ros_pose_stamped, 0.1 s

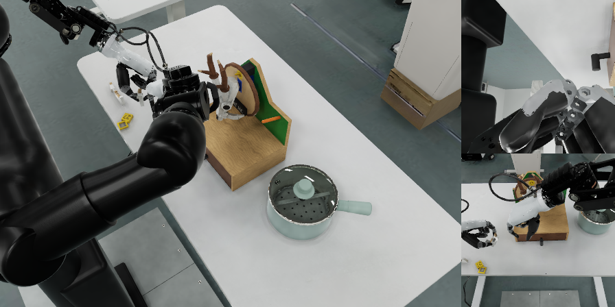R 333 64 199, -59 16 -79, 29 96 -3, 27, tips -67 133 179, -67 175 195, -65 125 143, -84 131 130, -103 137 119. L 343 177 153, -34 -74 -58, 92 -40 -3, 9, tips 38 119 194, 42 163 208, 45 124 154, 66 127 145, 87 134 139. Camera 105 -620 998, 32 50 -81, 84 -55 0
right_pose: {position: {x: 0.3328, y: 0.0640, z: 0.1992}, orientation: {x: -0.144, y: -0.935, z: -0.035, w: 0.323}}
right_gripper: {position: 0.0270}
right_thumb: {thumb_x: -0.0669, thumb_y: 0.1333, thumb_z: 0.1792}
right_index: {index_x: -0.0671, index_y: 0.1753, index_z: 0.1953}
right_middle: {middle_x: -0.0654, middle_y: 0.1251, middle_z: 0.1427}
right_ring: {ring_x: -0.0837, ring_y: 0.1309, ring_z: 0.1304}
right_little: {little_x: -0.1025, little_y: 0.1372, little_z: 0.1195}
left_pose: {position: {x: 0.3427, y: 0.1766, z: 0.1532}, orientation: {x: 0.740, y: 0.494, z: -0.390, w: 0.237}}
left_gripper: {position: 0.0089}
left_thumb: {thumb_x: 0.0383, thumb_y: 0.1194, thumb_z: 0.1938}
left_index: {index_x: 0.0417, index_y: 0.1634, index_z: 0.2078}
left_middle: {middle_x: 0.0454, middle_y: 0.1241, middle_z: 0.1544}
left_ring: {ring_x: 0.0661, ring_y: 0.1271, ring_z: 0.1453}
left_little: {little_x: 0.0867, little_y: 0.1339, little_z: 0.1391}

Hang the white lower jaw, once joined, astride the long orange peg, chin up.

right_pose: {position: {x: 0.3206, y: 0.0781, z: 0.2294}, orientation: {x: -0.185, y: -0.899, z: -0.043, w: 0.395}}
right_gripper: {position: 0.0329}
right_thumb: {thumb_x: -0.0669, thumb_y: 0.1339, thumb_z: 0.1788}
right_index: {index_x: -0.0671, index_y: 0.1752, index_z: 0.1953}
left_pose: {position: {x: 0.3150, y: 0.1468, z: 0.1753}, orientation: {x: 0.689, y: 0.449, z: -0.487, w: 0.295}}
left_gripper: {position: 0.0000}
